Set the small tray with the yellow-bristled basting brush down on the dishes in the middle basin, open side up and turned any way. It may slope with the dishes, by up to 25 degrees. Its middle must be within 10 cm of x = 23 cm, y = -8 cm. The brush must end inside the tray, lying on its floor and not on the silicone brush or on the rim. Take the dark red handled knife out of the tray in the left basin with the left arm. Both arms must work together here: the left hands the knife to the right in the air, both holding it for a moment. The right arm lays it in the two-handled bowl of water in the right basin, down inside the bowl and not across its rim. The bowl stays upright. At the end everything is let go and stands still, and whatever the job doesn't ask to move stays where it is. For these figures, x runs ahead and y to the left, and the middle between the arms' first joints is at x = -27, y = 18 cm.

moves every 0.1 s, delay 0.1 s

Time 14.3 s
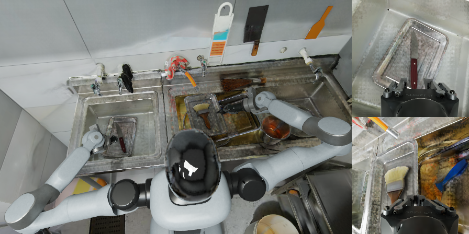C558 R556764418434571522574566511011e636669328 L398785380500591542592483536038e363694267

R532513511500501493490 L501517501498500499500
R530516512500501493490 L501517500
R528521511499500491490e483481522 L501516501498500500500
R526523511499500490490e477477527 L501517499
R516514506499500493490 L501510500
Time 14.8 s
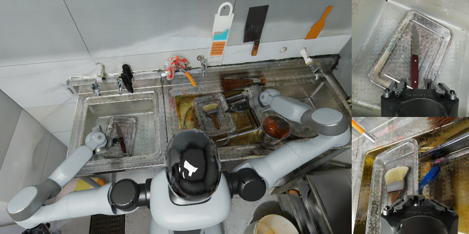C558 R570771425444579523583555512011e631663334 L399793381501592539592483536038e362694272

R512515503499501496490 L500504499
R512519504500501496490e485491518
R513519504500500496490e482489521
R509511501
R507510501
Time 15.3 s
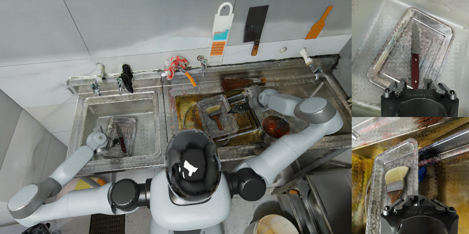C558 R575779427450583523586549511011e623658343 L399795380501592539592483537038e362694273

R505511500e489496512
R504512500e486494514
R505510499
R505508499
R504507500
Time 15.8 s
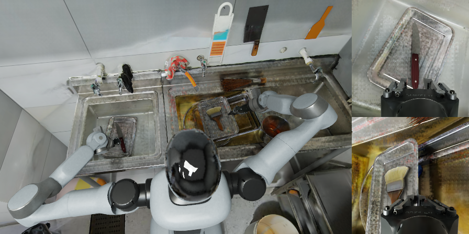C558 R577783427450584523587549511011e619657347 L399795380501592539592483537038e362694273

R504506501e489495510
R503505501e487494511
R504506499
R503505499
R502503500
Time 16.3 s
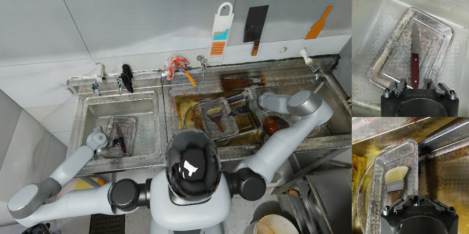C558 R578786427450584523587548511011e616656350 L399795380501592539592483537038e362694273

R502501501e495497504
Re495497503
R502501500
R502501500
R502501500
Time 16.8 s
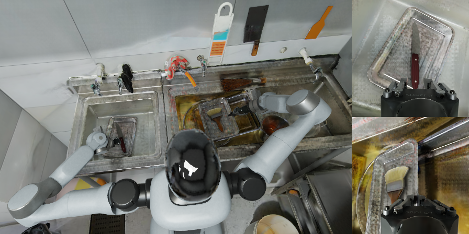C558 R578786427450584523587549511011e615656351 L399795380501592539592483537038e362694273

hold
hold
hold
hold
hold
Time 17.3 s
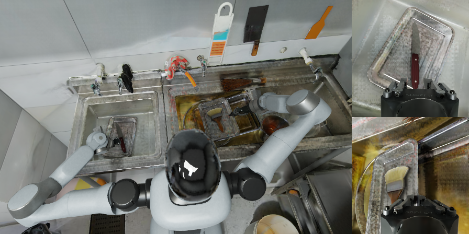C558 R579786427450584523587548511011e615656351 L399795380501592539592483537038e362694273

hold
R500500500500500500520
R500500500500501500520
R500500500500500500516
R500501499500500499505
hold
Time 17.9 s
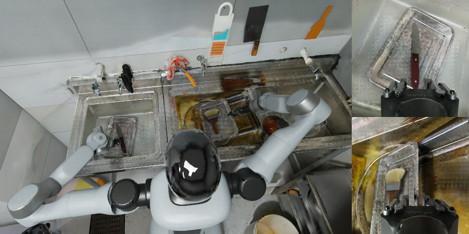C558 R578786428450584523587549511029e615656351 L399795380501592539592483537038e362694273

hold
hold
R507487497
R513473493
R511462495500500500512
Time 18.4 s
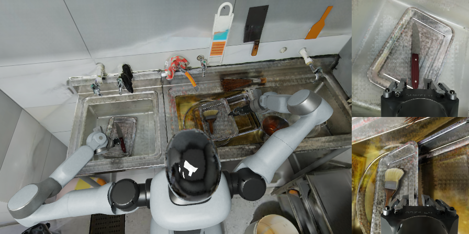C558 R580783427451584523587548511029e615653349 L399795380501592539592483537038e362694273

R505458497500500501512
R502454500501500500508e485469487
R501453500e478466490
R501473499
R501493499
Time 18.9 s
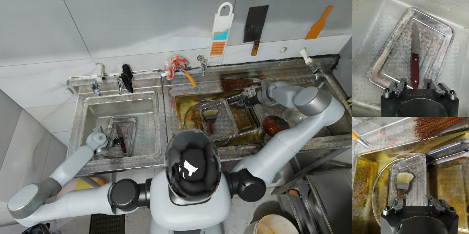C558 R582761426451584524587548511040e611641341 L399795380501592539592483537038e362694273

R501502497
hold
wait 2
L499510510
L497520521
L495526524
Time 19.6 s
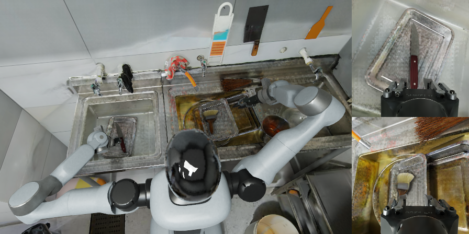C558 R582761426451584523587548511040e611639340 L400797384502592539592483536038e362694277

L493526524
L494515513
L494514510
L497517513e503493525
L497518512e504491527
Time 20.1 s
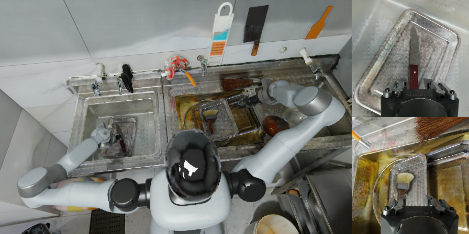C558 R582761426451584523587548511040e611639340 L398807393502592539592483536038e362694290

L494509507
L496509504
L500510505
L500511503
L499509501
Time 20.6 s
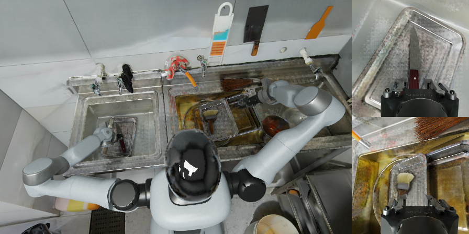C558 R582761426451584523587548511040e611639340 L397813397502592539592483536038e363692299

L499507501
L499506501e502494510
L500505501e503493510
L499504502
L499505502
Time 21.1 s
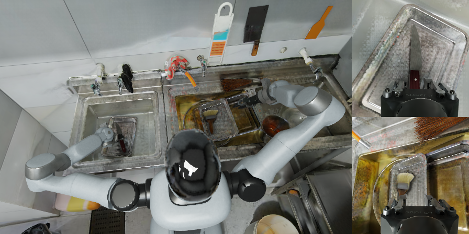C558 R582761426451584523587548511040e611639340 L397816398501592539592483536038e363691303

L499505501
L499503499499500500463
L500501499499500499463
L500500499500500499475
L500500499500500500483
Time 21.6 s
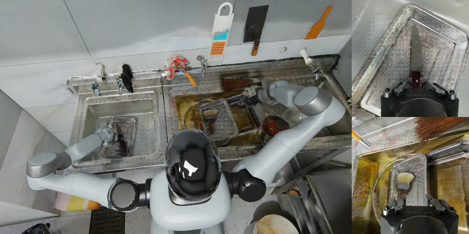C558 R582761426451584523587548511040e611640340 L397817399502592539592483536018e364691304

L500500499500500500483
L500500499500500500483
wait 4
R488499497500498504500 L500486500
R476497494501496507500 L500472500
R471496493502495508500e495499505 L506465503502501498490
R469496493502495509500e492498508 L511464503503502496490
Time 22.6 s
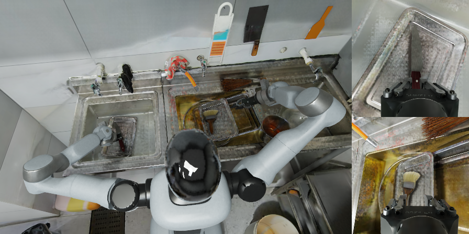C558 R576760424444580522583554514040e612641341 L396811398502592538592483536018e363690299

R472498492501496508500 L516468500504502493490
R472498492501496508500 L521470500506503491490
R470496493501495509500 L524472499506504490490
R470496493501495508500e497503507 L525472499507504489490
R471496493502495508500e496502508 L525472500507504489490
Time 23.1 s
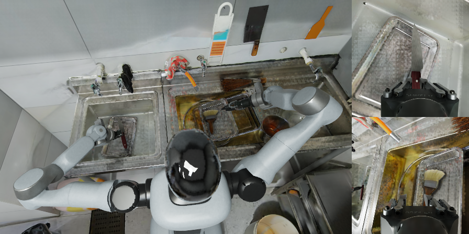C558 R562758420431570518572566521040e611642343 L406796398517587546590467530018e362692286

R471496492502495508500 L524473498506504490490
R471497492501496508500 L525472500507505490490
R470496492501495509500 L525473499508505489490
R470496492502495509500 L524474500507504489490
R471497493502496508500 L525474500507504489490
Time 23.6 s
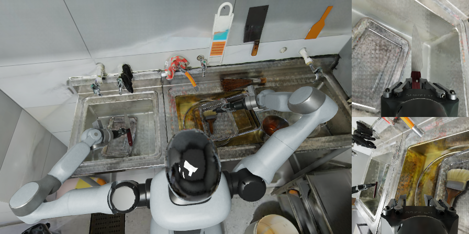C558 R547756415419558514559576528040e611645346 L418782397537575555583447517018e362695275

R470496492502495508500 L526474502508504489490
R470495492502495509500 L526476502507504489490
R470496492501495509500 L527477502507505488490
R470497492501495508500 L526479502507505488490
R470496493502495508500e505516507 L525481503507504488490
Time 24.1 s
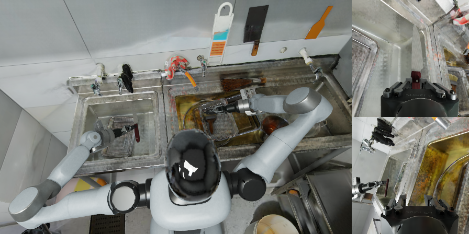C558 R533754411411544508544583534040e612651350 L433769398556557560571429502018e362696272

R470495493502495509500e505517507 L526482504507504488490
R471495493502496509500 L527483504507504488490
R471496492501496508500 L526484505507504489490
R470495492501495509500 L527485505507505489490
R470496492502495509500 L528484506507505488490
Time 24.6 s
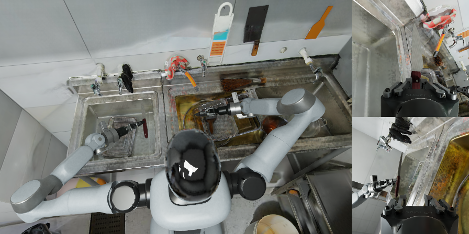C558 R518752407405530501528588539040e612659356 L447758401571534562553417485018e362694279

R471497493502496508500 L527486506507505488490
R471496493502495508500 L526486506507505488490
R470495493502495509500e496521513 L526486507507505488490
R471496494501496509500e496522512 L527486507507504488490
R474496494501496508500 L525488506506504489490
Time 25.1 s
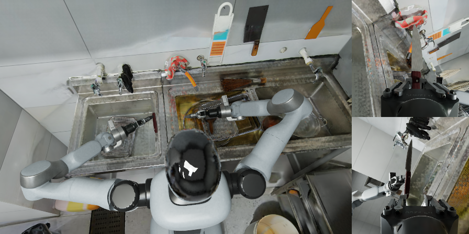C558 R504750402401514494510590542040e609668363 L462748404581507558531410468018e362691297

R477496495502496506500 L521490505505504491490
R481496496502497505500 L516491506505503493490
R489498498501499503500 L509495504503501496490
R491499499500499503500e501510502 L507495504502501497490
R490498498501498503500e501511502 L508493504503502496490e508495520
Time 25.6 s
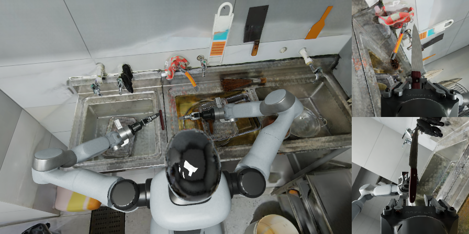C558 R495748400401505489500590544040e605674367 L471744406584492554517410459018e366692311

R491498498501499502500 L509493504503502496490e509494522
R492498499501499502500 L507497503502501497490
R493499499 L505497502
R494499499501499502500 L505497501501501498490
R495498500 L505495502502501498490e506496513
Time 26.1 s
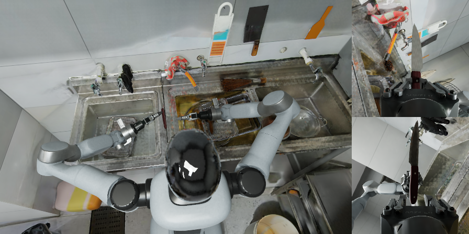C558 R491748398401502487496590544040e605677368 L474742407584485552511411456018e368691318

R494499500 L505496503502501498490e507495514
R494498500500499502500e502508500 L504498502
R495498499e503509499 L502499502501500499490
L501499501
Le503498505
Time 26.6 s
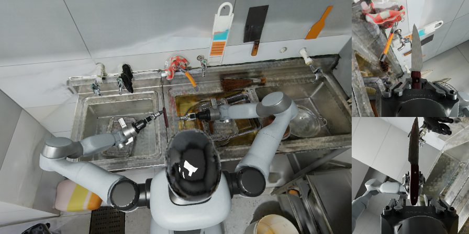C558 R489748398401499486493590544040e605680369 L476741408584482550508412454018e370691322

L501498501e503497505
hold
hold
hold
R490500499
R480500498
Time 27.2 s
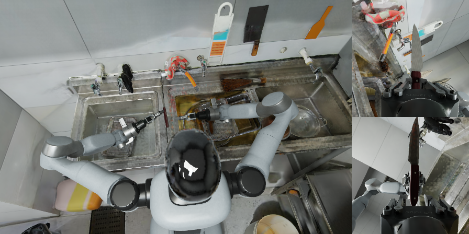C558 R489748398401499486493589544040e604680369 L476740408584481550508412453018e371690323

R476498496
R480498496
R485499498
R491499499
R492499499
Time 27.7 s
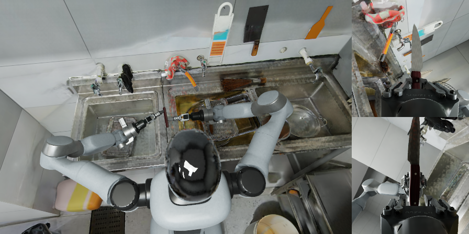C558 R480747397401499486493589544040e601681371 L476740408584481550508412453018e371690323

R492499499
R491499498e500504501
R493500499e500504500
R494499499
R495500499
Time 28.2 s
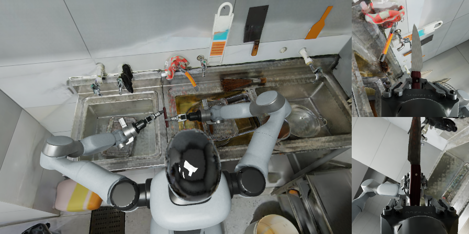C558 R476747396401499486493589544040e600682372 L476740408584481550508412453018e371690323

R494499499
R494499499
R496499499501500500460
R498499500501500500460
R499499500500500500472
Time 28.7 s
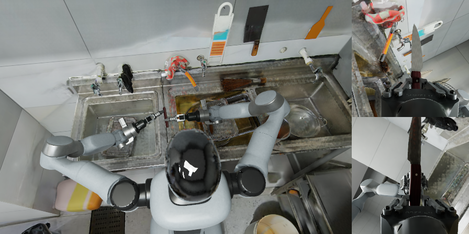C558 R475747396401499486493589544024e599682373 L476740408584481550508412453018e371690323

R499500500500500500481
R499500500500500500481
R499500500500500500481
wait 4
L500500500500500500529
L500500500500500500529
R501500500500500500484 L500500500500500500524
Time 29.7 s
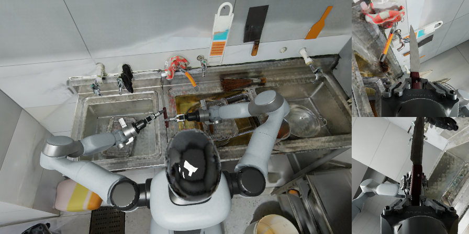C558 R474747396401500486493589544017e598682373 L476740408584481550508412453029e371690323

R501499500500500500484 L500500500500500500507
R501499501500500500484
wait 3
R515500502 L491502496
R529500503 L483504491
R537501505500502498490 L477507489
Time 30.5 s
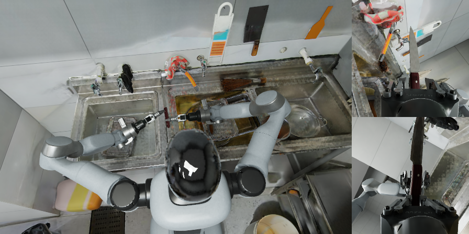C558 R478747396401499485493589544017e600681371 L474740407584480550508412453044e370690322

R536500503501503496490 L477507489
R535499501501503495490 L478506490
R535499500500503494490e528489475 L478506490
R535499501500503493490e528490473 L478506490
R535498501501504494490 L477507490
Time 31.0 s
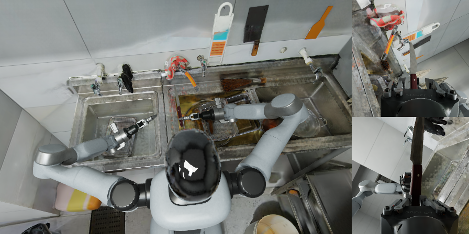C558 R497747398401508489503589545017e613676362 L464743400584480550508412453044e367690314

R535498501501504494490 L486505494
R535499500500503494490 L495503499
R535498501501503494490
R535499502501503494490
R535499503500504494490
